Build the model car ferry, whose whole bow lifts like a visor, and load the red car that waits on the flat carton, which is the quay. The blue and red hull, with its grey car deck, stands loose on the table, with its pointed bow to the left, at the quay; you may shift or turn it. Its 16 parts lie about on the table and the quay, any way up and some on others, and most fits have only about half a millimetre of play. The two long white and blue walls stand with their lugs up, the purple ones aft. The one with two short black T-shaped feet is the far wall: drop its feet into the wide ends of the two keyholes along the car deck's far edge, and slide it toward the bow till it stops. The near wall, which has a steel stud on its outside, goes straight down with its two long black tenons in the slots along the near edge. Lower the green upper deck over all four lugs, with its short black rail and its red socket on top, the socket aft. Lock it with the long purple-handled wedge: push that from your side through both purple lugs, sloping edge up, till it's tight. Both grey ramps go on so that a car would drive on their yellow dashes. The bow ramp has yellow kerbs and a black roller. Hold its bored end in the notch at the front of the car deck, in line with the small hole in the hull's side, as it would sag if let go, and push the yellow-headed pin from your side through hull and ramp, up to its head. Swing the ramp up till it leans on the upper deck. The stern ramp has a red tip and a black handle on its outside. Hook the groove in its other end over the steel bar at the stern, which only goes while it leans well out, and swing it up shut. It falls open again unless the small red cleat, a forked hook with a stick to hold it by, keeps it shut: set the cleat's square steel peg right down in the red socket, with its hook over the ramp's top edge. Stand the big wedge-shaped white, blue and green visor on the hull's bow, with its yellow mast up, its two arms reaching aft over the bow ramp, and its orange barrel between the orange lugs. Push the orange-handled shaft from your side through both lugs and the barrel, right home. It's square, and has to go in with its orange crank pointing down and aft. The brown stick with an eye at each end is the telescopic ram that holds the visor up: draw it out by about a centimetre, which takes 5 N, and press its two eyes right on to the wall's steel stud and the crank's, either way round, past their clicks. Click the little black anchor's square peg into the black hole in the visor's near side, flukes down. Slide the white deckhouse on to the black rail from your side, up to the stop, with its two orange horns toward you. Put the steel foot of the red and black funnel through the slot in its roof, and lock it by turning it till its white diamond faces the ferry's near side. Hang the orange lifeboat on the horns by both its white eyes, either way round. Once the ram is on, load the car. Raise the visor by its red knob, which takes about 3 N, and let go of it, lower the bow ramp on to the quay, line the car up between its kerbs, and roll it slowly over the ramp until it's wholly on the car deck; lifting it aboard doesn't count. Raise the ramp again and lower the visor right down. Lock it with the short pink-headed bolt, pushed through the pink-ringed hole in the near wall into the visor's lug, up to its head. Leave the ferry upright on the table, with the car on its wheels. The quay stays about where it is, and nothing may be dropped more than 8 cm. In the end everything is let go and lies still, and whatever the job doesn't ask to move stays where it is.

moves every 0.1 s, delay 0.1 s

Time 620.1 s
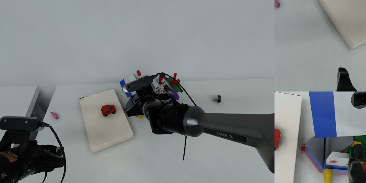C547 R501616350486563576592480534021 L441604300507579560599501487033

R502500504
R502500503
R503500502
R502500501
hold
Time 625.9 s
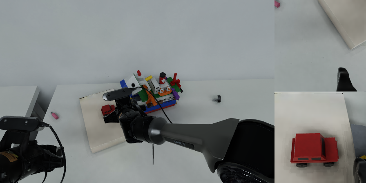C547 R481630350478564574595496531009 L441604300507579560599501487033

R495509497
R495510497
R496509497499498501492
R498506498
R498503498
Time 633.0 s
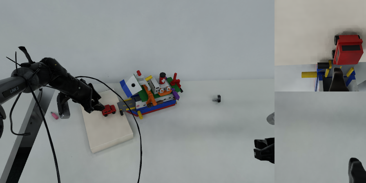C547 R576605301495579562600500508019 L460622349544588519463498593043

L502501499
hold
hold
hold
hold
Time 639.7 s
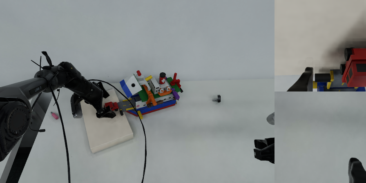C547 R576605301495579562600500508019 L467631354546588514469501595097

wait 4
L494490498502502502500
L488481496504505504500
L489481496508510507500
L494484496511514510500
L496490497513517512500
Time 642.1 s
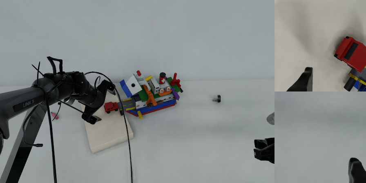C547 R576605301495579562600500508019 L465624349517590540552457574097

L499491501517517512500
L500491501518517511500
L500491503520512506500
L501491504522507501500
L501491505523502499500
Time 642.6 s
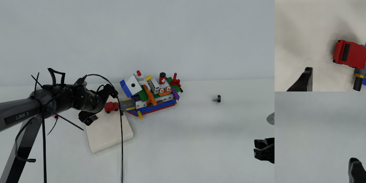C547 R576605301495579562600500508019 L464623349516581556572452550097

L501491505517500499500
L500490505511499499500
L500491504506499499500
L500492502505499500500
L499493502504500500500
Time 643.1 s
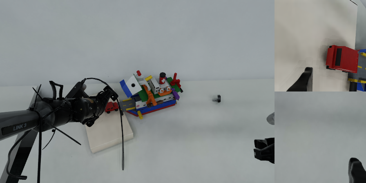C547 R576605301495579562600500508019 L465622350517574565571445544097

L499493502504500500500
L499494502
L499497501
hold
hold
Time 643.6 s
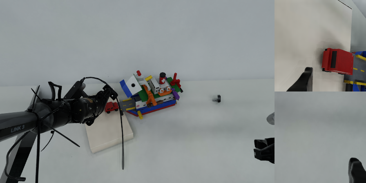C547 R576605301495579562600500508019 L465620350517572568571444542097

hold
L501500500503501498500
L501500500507502496500
L501500500513503495500
L502500500518505495500
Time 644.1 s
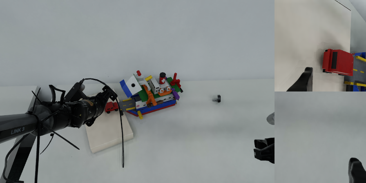C547 R576605301495579562600500508019 L465621350518568571571441539097

L502501499518508502500
L499504500515510509500
L497508500512512515500
L496511499511512517500
L496512498510512518500
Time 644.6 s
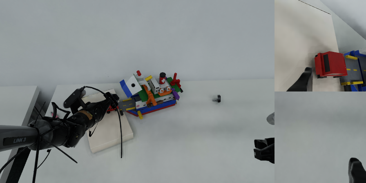C547 R576605301495579562600500508019 L466620349524553581578440516097

L498512497510513518500
L499512497510513518500
L499512497510513518500
L499512496510513519500
L499512496510514519500
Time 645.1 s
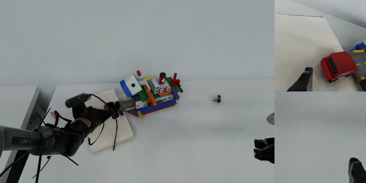C547 R576605301495579562600500508019 L466623348527545585592462491097

L499512496510514518500
L500512496510514518500
L500512495510514518500
L501513495510514518500
L501513495510513518500
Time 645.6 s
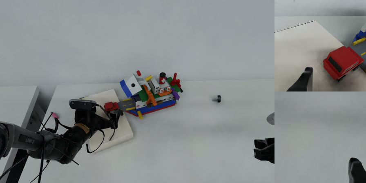C547 R576605301495579562600500508019 L466626347533540586594489469097

L502513496510513518500
L505513498507510512500
L507512500503506507500
L508511501500503503500
L508509502
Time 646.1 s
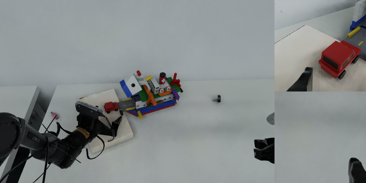C547 R576605301495579562600500508019 L468629346537538585590507457097

L509508503
L508507504500501500500
L507507504
L504505503
L502504502
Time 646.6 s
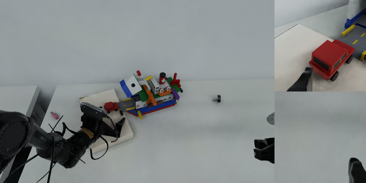C547 R576605301495579562600500508019 L471631346539538584589508456097

L501503502
L501504502
L501504502
L501503502
hold
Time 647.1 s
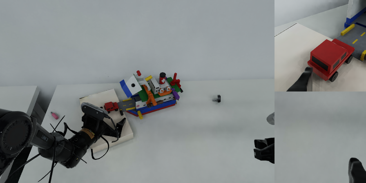C547 R576605301495579562600500508019 L471631346539538584589508456097

hold
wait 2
L502499501
L505499503501499501500
L506499504
L506500503
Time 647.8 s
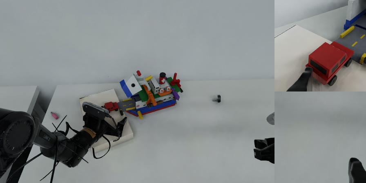C547 R576605301495579562600500508019 L472631347538537585589508456097

L506501503
L506503502
L507503502
L507504501
L507504501
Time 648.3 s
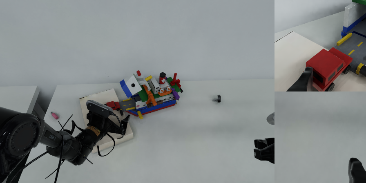C547 R576605301495579562600500508019 L475630349538535586590509457097

L508504501
L508505501
L507504501
L507505501
L507504501
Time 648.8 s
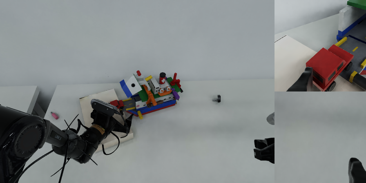C547 R576605301495579562600500508019 L479630350538535586590509457097

L507504501
L508504501
L508504501
L507504501
L507504501
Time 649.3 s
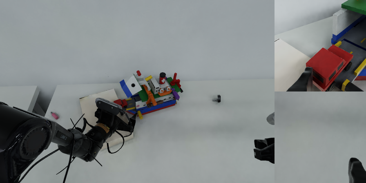C547 R576605301495579562600500508019 L482630351538535586590509457097

L507504501
L507504501
L507504501
L507503501
L507504501
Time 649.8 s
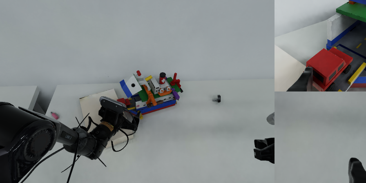C547 R576605301495579562600500508019 L485630352538535586590509457097

L507504501
L507505501
L506505500
L506505501
L507505501
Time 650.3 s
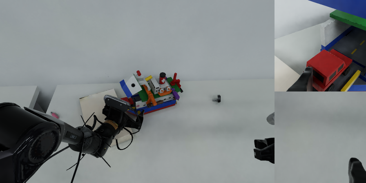C547 R576605301495579562600500508019 L488629353538535586590509457097

L507505501
L507505501
L507505501
L507505501
L507505501
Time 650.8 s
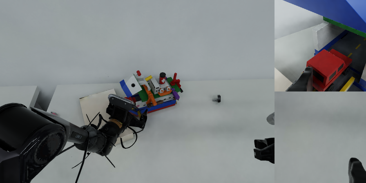C547 R576605301495579562600500508019 L492630355538535586590509457097

L507505501
L507505501
L507505501
L507505501
L507505501
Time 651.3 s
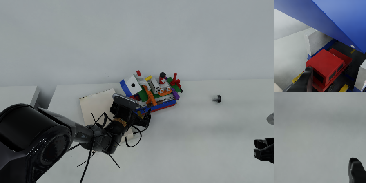C547 R576605301495579562600500508019 L495630356538536586590509457097

L507504501
L507504501
L507504501
L507504501
L508504502
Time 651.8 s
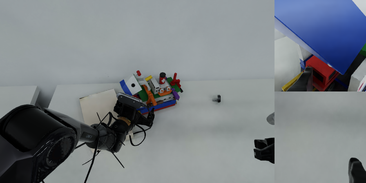C547 R576605301495579562600500508019 L498630357538536585590509457097

L507504502
L508503502
L508503501
L507503501
L507502501
